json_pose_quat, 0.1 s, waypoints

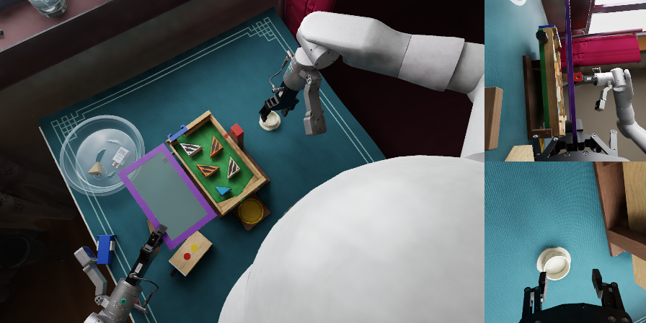R 385 -204 85, -4 31 -95, 14 94 30, 58. L 267 194 102, 52 -85 -3, -2 -4 100, 5. Camera 124 56 916, 22 -14 -97, -52 -86 0
{"right": {"position": [0.385, -0.204, 0.085], "rotation": [0.030, -0.069, -0.985, -0.155], "gripper": 0.058}, "left": {"position": [0.267, 0.194, 0.102], "rotation": [0.667, 0.693, 0.182, 0.202], "gripper": 0.005}}

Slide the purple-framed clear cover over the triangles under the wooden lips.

{"right": {"position": [0.393, -0.203, 0.082], "rotation": [0.045, -0.054, -0.990, -0.123]}, "left": {"position": [0.267, 0.197, 0.095], "rotation": [0.666, 0.693, 0.187, 0.204], "gripper": 0.000}}
